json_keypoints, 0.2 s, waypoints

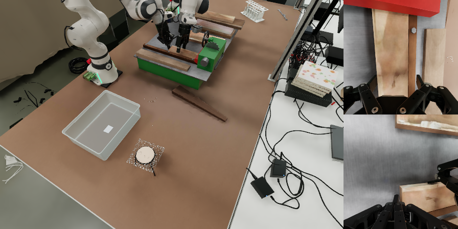R 285 -180 122, 33 0 -95, 95 2 33, 0. L 381 -191 128, 2 -36 -93, 1 -93 36, 88. Camera 862 -1145 868, -30 52 -80, 87 49 -1
{"right": {"points": [245.5, -179.9, 235.5, 275.1, -180.5, 118.8, 294.0, -180.1, 125.3]}, "left": {"points": [378.2, -147.4, 239.7, 381.7, -241.1, 147.5, 380.2, -140.9, 108.3]}}

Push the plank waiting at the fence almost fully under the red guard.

{"right": {"points": [276.5, -179.5, 236.2, 304.0, -179.1, 118.9, 323.3, -178.8, 125.2]}, "left": {"points": [386.3, -160.4, 235.1, 388.3, -255.2, 144.0, 386.0, -155.3, 103.7]}}
